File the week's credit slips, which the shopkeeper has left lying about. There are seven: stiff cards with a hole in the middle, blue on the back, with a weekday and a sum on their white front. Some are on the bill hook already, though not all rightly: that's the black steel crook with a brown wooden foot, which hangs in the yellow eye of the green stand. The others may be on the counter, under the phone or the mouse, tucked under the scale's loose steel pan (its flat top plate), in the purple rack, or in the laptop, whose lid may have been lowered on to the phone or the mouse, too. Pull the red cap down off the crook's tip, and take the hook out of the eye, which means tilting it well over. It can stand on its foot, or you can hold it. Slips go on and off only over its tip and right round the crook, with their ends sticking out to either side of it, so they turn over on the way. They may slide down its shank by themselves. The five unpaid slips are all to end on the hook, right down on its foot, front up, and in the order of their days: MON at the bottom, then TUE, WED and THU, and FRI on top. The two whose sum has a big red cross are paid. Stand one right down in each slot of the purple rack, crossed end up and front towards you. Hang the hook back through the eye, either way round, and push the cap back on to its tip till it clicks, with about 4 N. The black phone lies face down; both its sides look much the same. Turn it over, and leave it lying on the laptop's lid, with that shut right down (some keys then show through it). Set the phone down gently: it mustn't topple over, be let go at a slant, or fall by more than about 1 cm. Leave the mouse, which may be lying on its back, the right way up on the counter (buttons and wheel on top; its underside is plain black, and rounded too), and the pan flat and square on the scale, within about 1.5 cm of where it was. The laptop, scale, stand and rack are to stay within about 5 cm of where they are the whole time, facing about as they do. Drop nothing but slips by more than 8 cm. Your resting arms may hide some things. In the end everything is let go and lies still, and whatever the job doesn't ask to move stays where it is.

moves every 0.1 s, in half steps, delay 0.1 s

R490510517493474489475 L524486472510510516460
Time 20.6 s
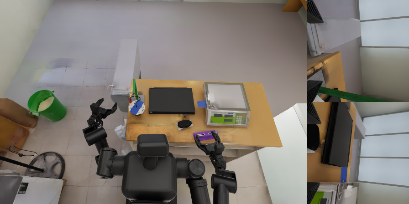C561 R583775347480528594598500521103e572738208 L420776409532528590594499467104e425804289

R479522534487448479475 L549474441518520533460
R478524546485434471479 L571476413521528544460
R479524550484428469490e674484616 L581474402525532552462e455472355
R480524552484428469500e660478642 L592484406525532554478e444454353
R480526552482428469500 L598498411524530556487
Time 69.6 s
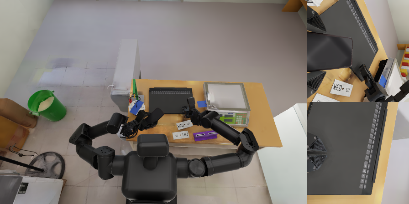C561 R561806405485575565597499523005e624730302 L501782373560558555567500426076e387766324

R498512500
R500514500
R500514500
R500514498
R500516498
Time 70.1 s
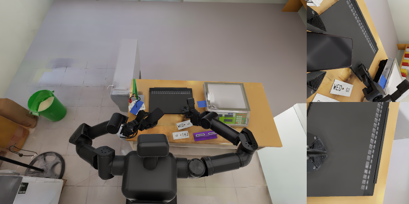C561 R561808405485574565597499523005e624731303 L501782373560558555567500426076e387767324

R500500500500500500500
R500500500
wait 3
R500466500498496499500 L520510530499490502490
R500432500497492495500 L539520560495480503490
R498404511491472482540 L566526579490476502490
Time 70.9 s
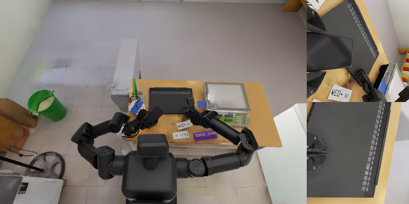C561 R560805404484576563597499526005e623729305 L502784378556559558572501431076e392768328

R497402511483452471540 L575528591491472504490
R497400521482446467540 L580530594491472504490
R501410520481444463540 L580528594491472504490
R512426516479444464532 L578530594491470504490
R524436513479444464521 L580528594491470506490
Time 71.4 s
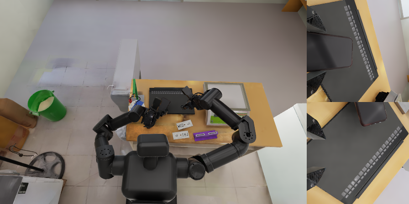C561 R561787404484591538573485567062e616715318 L519793402535567566588499453076e420773342

R550456504474442461509e458420521 L568536578493474506490
R569464496471434456500e461418509 L557542564495480503490
R603472494467430450500e469428499 L533554533496490501490e535486510
R631480489465428447500e476446495 L514558509e501496504
R643494486465434449500e485468497 L498536500
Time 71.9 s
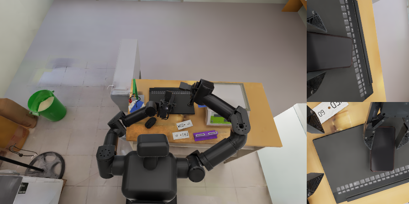C561 R573779406499599514525487596076e607702323 L532804418522571567595499470076e440771348

R628502492473446457500 L494512501
R573526497484470477500
R533548500494490493500
R510536500 Le492484510
R503514497 Le492484510
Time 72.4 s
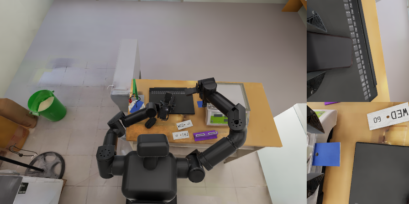C561 R594783404521598501490501600076e605700324 L531807418521571567595500470076e439771348

L499496504
hold
hold
hold
L500504500
L498510500
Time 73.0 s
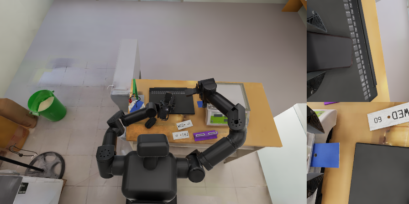C561 R594784404521598501490501600076e606700324 L531807418521571567595500470076e438769349

L498512500
L498514499
L500516498e495492505
L500514498e494488508
L497510503
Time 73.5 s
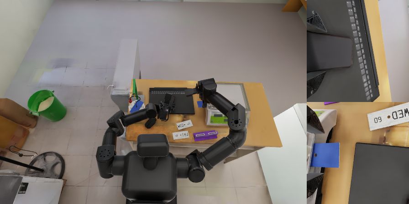C561 R594784404521598501490501600076e606700324 L532810418522571567595500470076e438769349

L497510503
L498512500
L498510499
L500500500
L500500500500500500490
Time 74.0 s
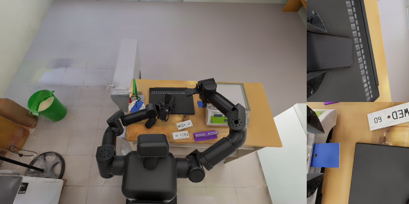C561 R594784404521598501490501600076e606700324 L532810418522570568595500470076e437768349

hold
hold
hold
hold
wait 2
R502512501 L500502500500500500516
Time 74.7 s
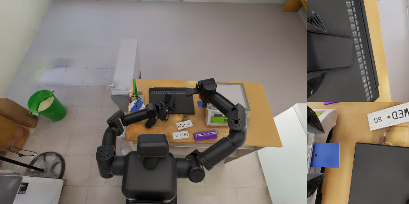C561 R594784404521598501490501600076e606700324 L532810418522570568595500470076e437768349

R503524503 L500502500500500500516
R504526501500498498500 L500502498500500500513
R502520501 L500502498500500500505
R500518500 Le496488507
R500516500 Le496484509
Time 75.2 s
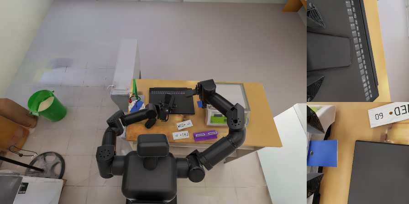C561 R595789405522598502489500599076e606702325 L532811418522570568595499470091e437768349

R501514498 L497498503
R501514498
R501514498
R501512498
R500506498500500500468
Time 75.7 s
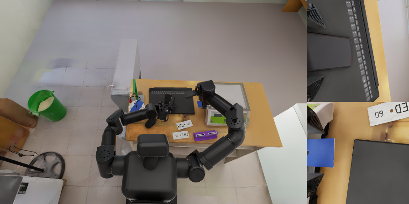C561 R595792406522598502489500599076e606703326 L532811418522570568595500470091e436766350

R500504498500500500468 Le499490504
R500502498500500500475 Le499490504
R501502498500500498490
R501502498500500498490
R501502498500500500490
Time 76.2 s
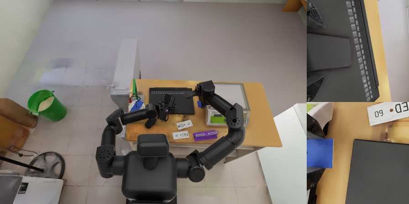C561 R595792406522598502489500599055e606703326 L532811418522570568595500470091e436765351

R501500498
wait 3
R501494498498502509490 L498474492
R500488498496502517490 L496454484
R500488500497502515490 L498452490
R500490500499500515490 L496464493
R500490500497500515490 L494470493
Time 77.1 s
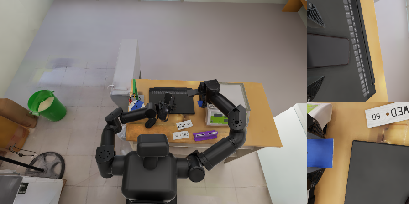C561 R595790405513599501489501599055e608704324 L531804416522570568595500470091e435763352

R500490500497502515490 L497470495e492476510
R500492500498502511490 L497474497e493474512
R500496500 L496484501
R494496499499500506490 L498494500
R489494498498500509490
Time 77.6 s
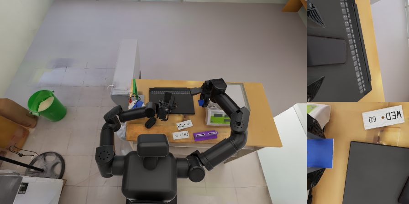C561 R595788405503600500489501599055e609706323 L531798414522570568595499470091e434759354

R487492499498500509490 Le496482507
R487496499 Le496478509
R485498499501500504490 L497496505
R484498500
R485498499
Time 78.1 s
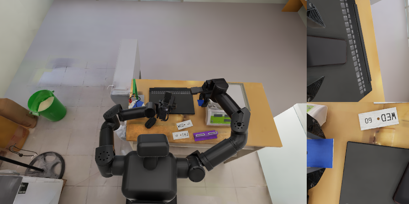C561 R593787405499600499490501599055e610706323 L531798414522570568595500470091e433757355

R490496500
R492496500 Le499488504
R494496499 Le499488504
R494498501
R494498501
